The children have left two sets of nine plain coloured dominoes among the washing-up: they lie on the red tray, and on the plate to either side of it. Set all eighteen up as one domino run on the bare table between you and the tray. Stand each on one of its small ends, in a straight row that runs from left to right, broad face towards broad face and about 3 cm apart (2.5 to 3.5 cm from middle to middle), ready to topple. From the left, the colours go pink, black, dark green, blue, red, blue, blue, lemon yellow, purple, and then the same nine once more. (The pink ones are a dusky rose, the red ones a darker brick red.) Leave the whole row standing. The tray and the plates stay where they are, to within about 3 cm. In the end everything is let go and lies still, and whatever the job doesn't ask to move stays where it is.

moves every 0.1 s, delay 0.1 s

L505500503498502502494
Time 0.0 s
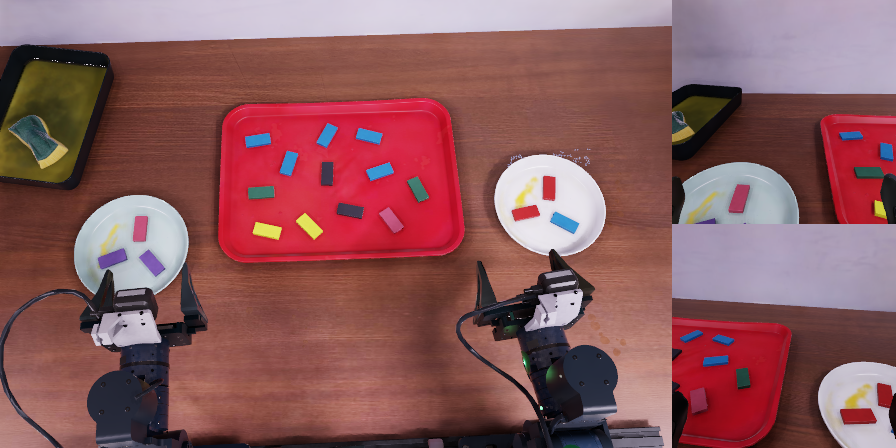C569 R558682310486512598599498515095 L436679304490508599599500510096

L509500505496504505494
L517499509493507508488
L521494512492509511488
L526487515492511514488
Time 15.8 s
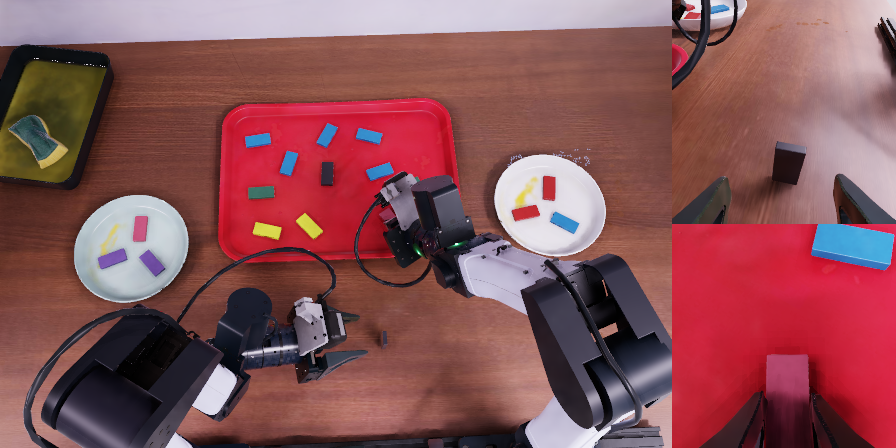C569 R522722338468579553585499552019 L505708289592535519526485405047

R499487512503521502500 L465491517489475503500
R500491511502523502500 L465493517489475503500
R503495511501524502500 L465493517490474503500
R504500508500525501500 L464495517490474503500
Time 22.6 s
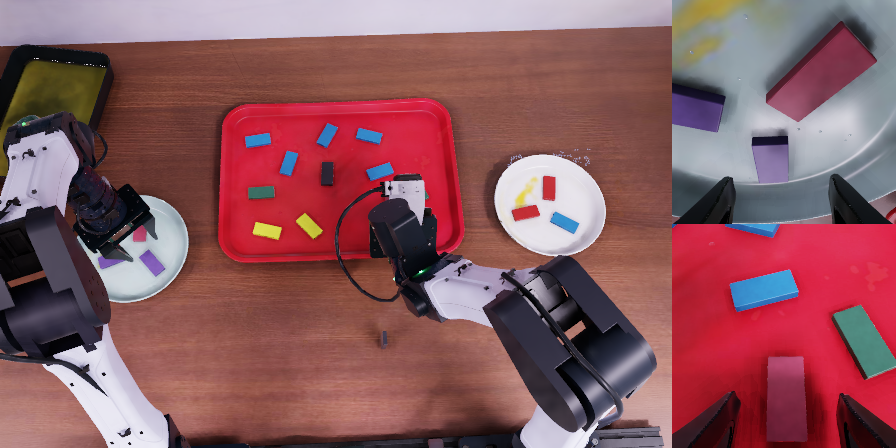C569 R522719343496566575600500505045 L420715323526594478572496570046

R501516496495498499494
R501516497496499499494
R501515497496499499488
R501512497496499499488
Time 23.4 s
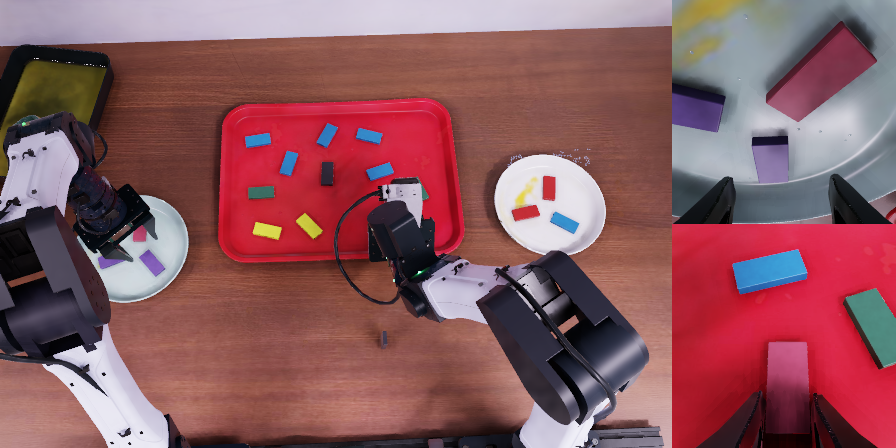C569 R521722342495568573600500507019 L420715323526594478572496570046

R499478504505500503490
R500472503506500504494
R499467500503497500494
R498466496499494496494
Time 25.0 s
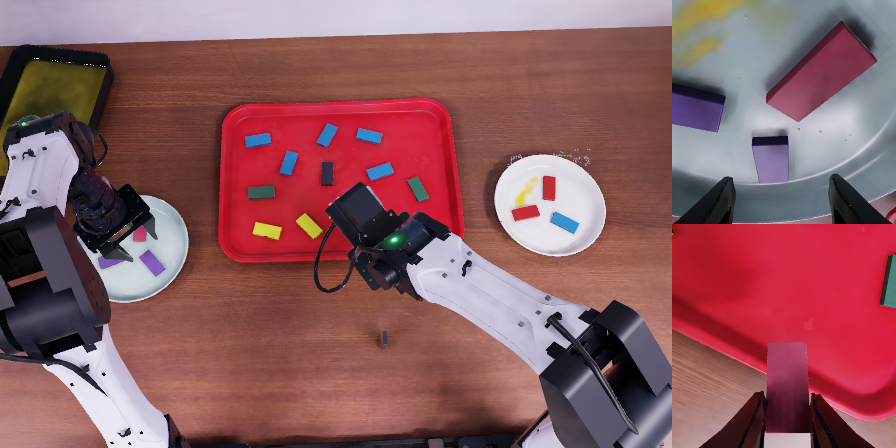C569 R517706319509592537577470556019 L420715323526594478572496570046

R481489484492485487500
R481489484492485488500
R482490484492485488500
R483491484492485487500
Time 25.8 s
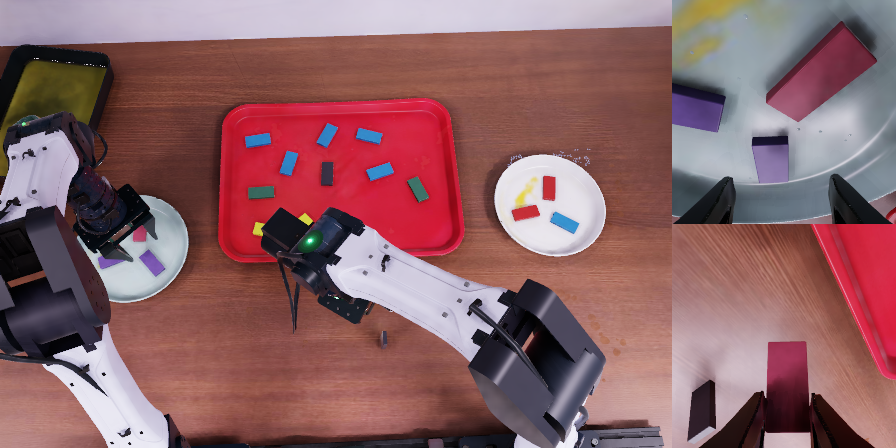C569 R511706303534593515543471586019 L420715323526594478572496570046

R485498481491485488500
R485500480490484488500
R486502479490484488500
R487503479489484488500
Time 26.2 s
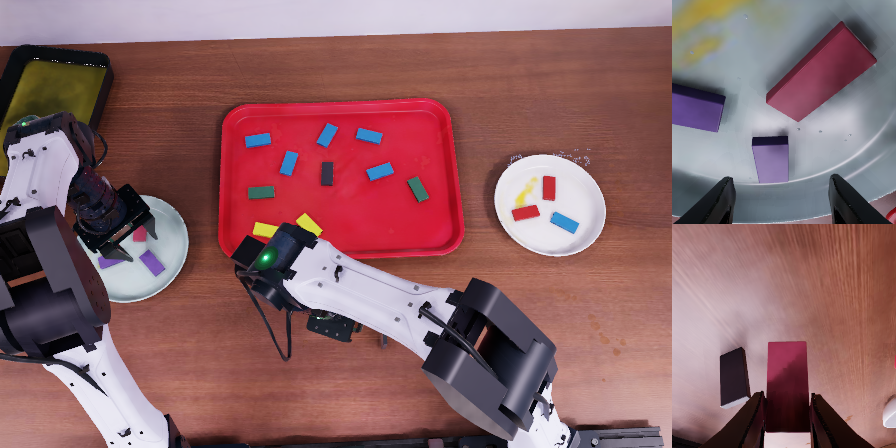C569 R509708294550586508521479595019 L420715323526594478572496570046

R490506480489485488500
R492507482489486489500
R493506487492489492500
R494505491493490494500
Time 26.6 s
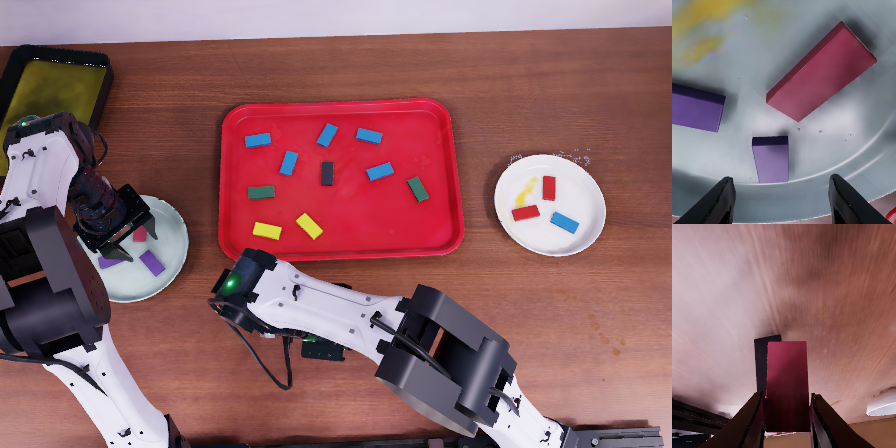C569 R509711288560580505507488599019 L420715323526594478572496570046

R495504494494491496500
R496504495494492496500
R496503496496493496500
R496503497497495497500
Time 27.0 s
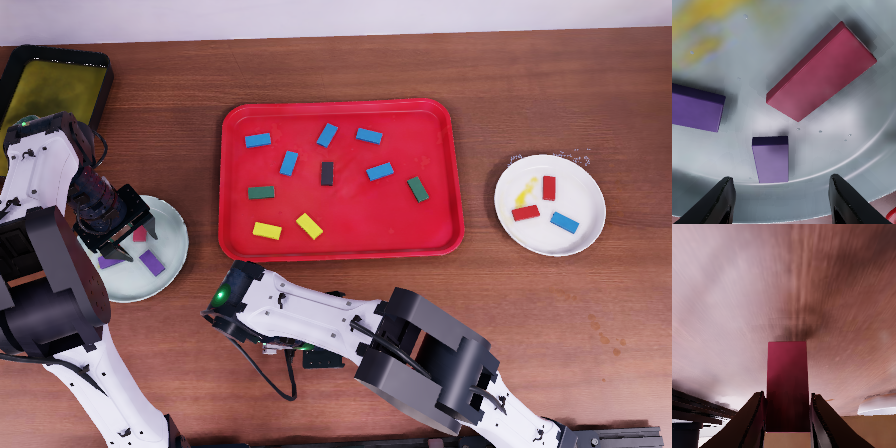C569 R510713286565576504500495600019 L420715323526594478572496570046

R496504499498495499500
R496504500498496499500
R496504500499496499500
R496503500499497499500
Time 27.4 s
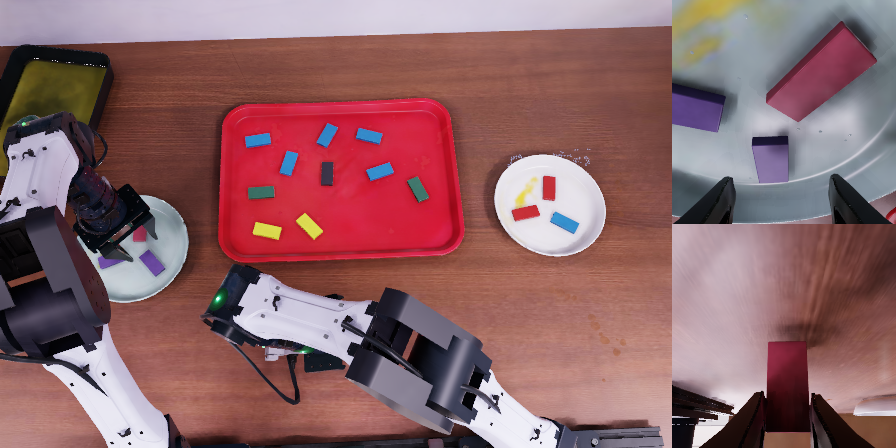C569 R510715286567574503497498600019 L420715323526594478572496570046

R496501500
R495499500
R495499500
R495499500
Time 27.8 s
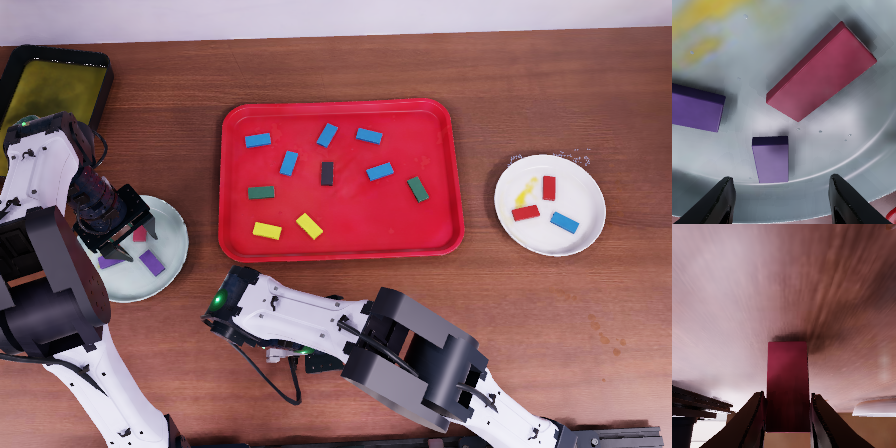C569 R510715286567574503497499600019 L420715323526594478572496570046

R495499500
R495499501
R496499501
R497499502
R499499501
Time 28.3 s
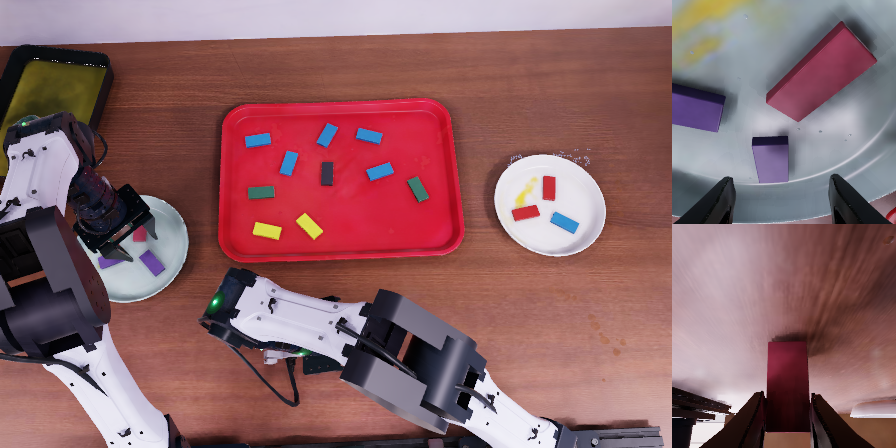C569 R509715286566575504496498600019 L420715323526594478572497570046

hold
hold
hold
R501501501 L499508497497499499500
R501502500 L498516494495499498500
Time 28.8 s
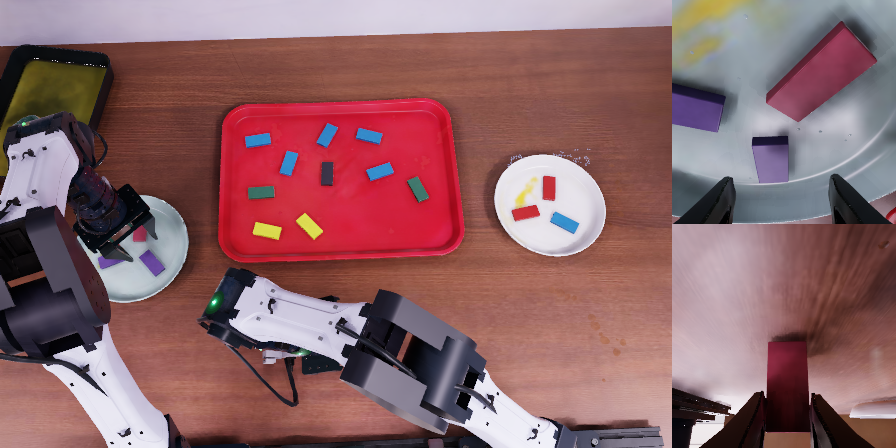C569 R509715286566575504496498600019 L420716323526594477572497570046

R501503500500499498500 L499519493494499498500
R502504500 L500518493494499498500
R502504500 L501511496496500499500
R501503500 L501507498
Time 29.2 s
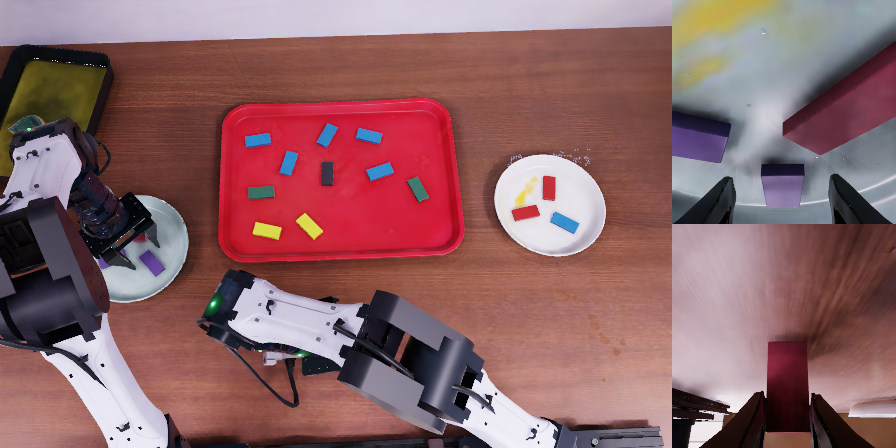C569 R509716286567574505495498600019 L420721321528592472571500570046

R501503500 L501503499
R501503500 L501502499
R502503500500500499535 L501502499499500500494
R501503500500500499535 L501502499499500500494
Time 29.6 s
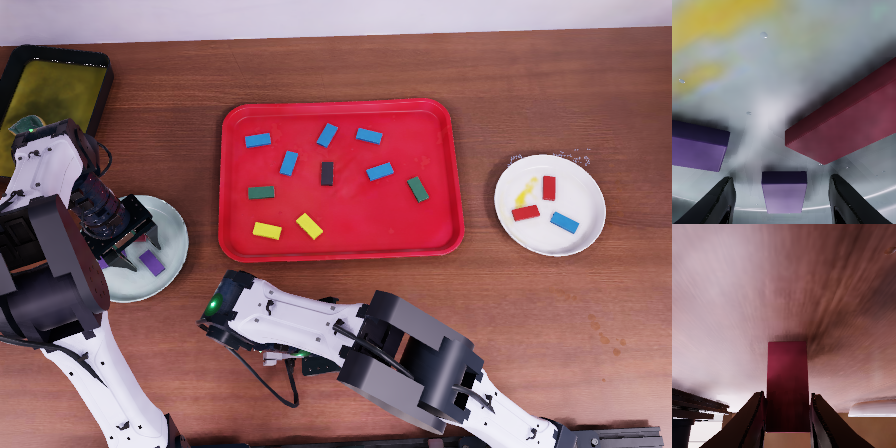C569 R509716286568574505495499600043 L420721321528592472571500571042

R501502500500500499519 L500503499499500500488
L500502499499500500488
R498496501501500502500 L500501500500500500488
R496493501502500503500 L500501500500500500488
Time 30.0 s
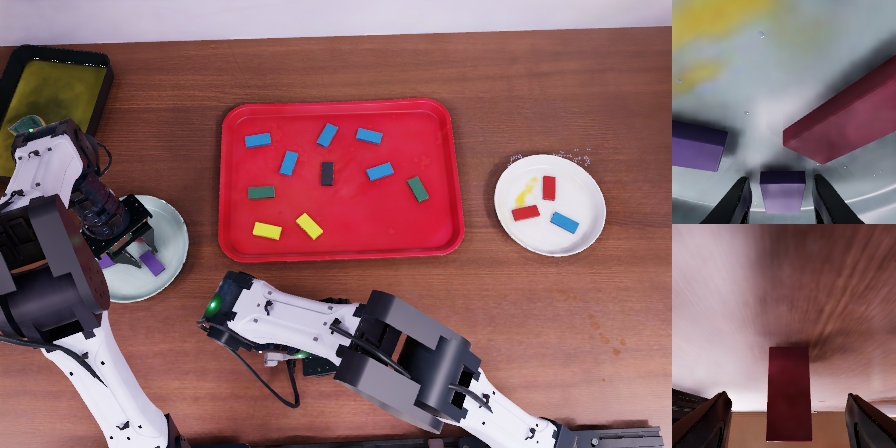C569 R509717286568573505495499600053 L420721321529592472571499571026

R494487503503500506500 L499493502502500501488
R492481505504501509500 L497486504505500502488
R491475510506503512500 L498481504506500503489
R491470514508506515500 L498475504508500503494
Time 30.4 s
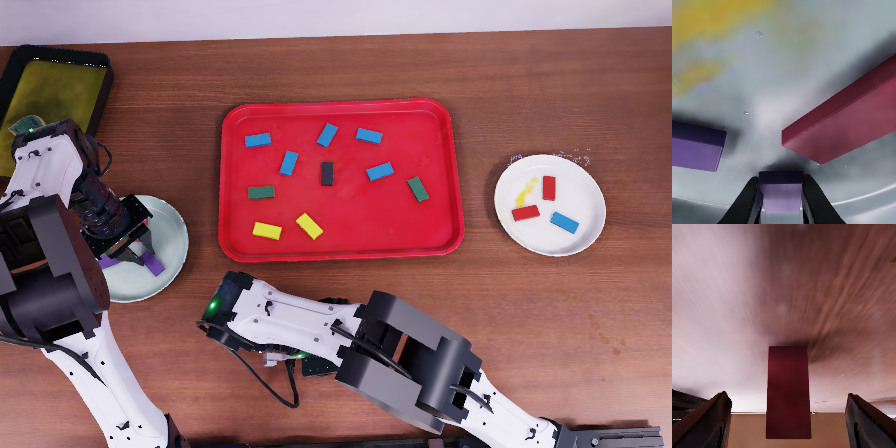C569 R508714286565576506495497600053 L420721321529592472571499571019

R493470518509508517500 L503464501511501504494
R496472521510509517500 L508456497514502504494
R501475522509510515500 L518457489517506502504
R506479520509510513500 L527462484519509501500
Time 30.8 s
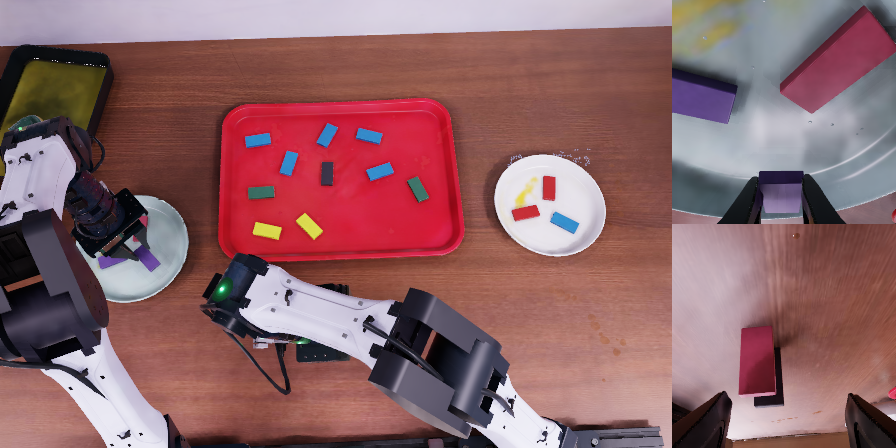C569 R505709292553584509501489599053 L421712321525595483571494570019

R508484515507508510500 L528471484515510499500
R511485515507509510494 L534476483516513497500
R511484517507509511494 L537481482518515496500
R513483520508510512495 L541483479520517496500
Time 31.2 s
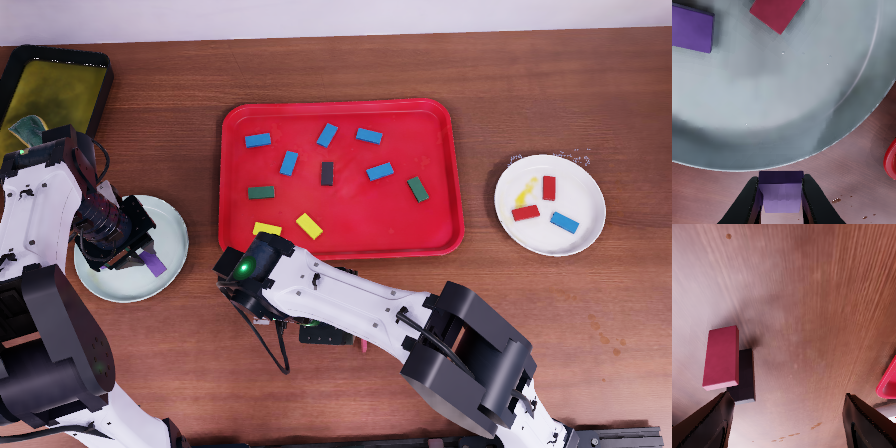C569 R506706298543589511511482598047 L430705315522598497580484558017

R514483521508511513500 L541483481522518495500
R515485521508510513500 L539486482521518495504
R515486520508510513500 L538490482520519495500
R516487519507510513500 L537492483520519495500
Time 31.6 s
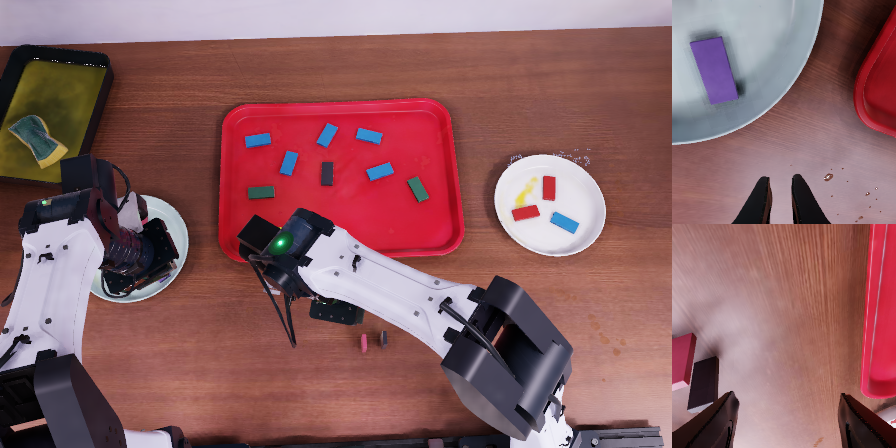C569 R509704306532593516523476594046 L439702310524596515587471539008

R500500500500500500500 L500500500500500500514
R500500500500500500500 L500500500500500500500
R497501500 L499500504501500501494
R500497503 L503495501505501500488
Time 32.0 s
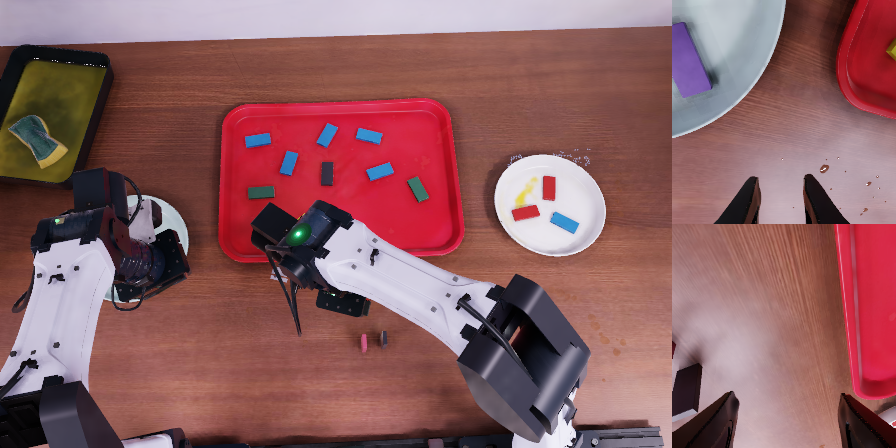C569 R509704306532593517524475594046 L440703310525596514588471538015

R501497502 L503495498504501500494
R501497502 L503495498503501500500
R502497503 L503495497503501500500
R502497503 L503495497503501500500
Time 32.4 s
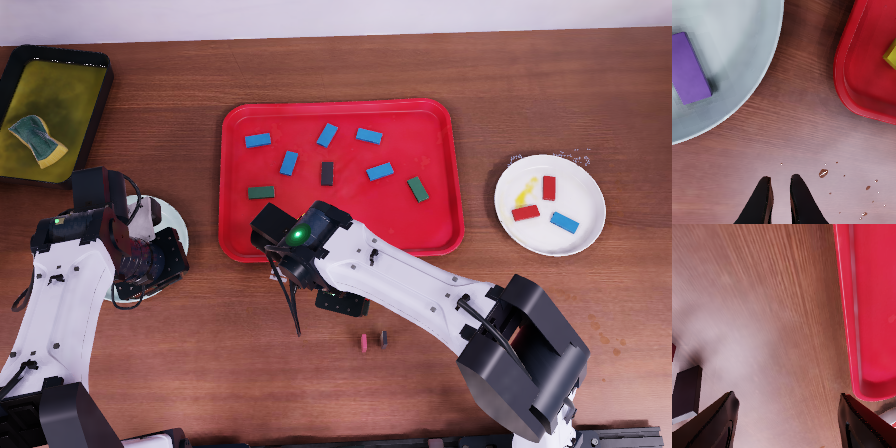C569 R509705306532593517524475594046 L440702310525596516588471537009

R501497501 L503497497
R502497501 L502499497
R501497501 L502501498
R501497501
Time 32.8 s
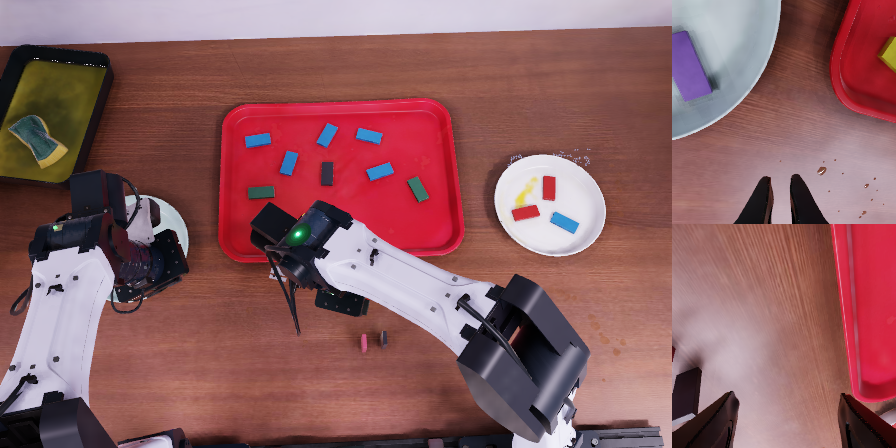C569 R509705307531593517524475594046 L440702309524595517588471537009

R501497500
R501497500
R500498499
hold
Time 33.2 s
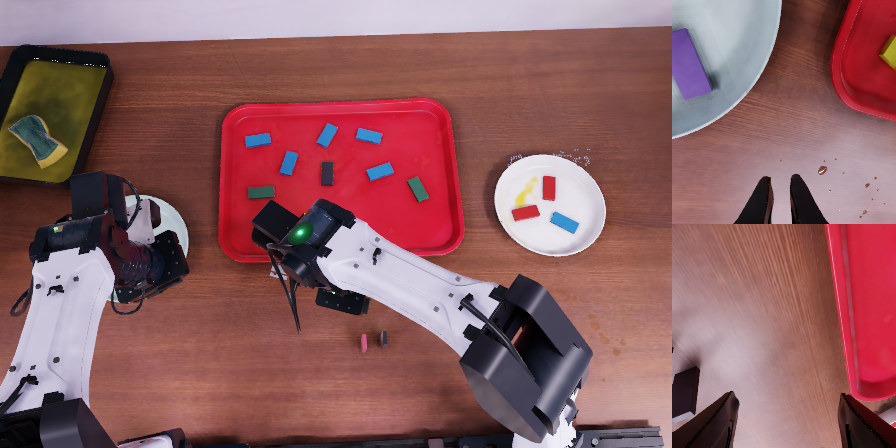C569 R509704307531594517525475594046 L440702309524595517588471537009

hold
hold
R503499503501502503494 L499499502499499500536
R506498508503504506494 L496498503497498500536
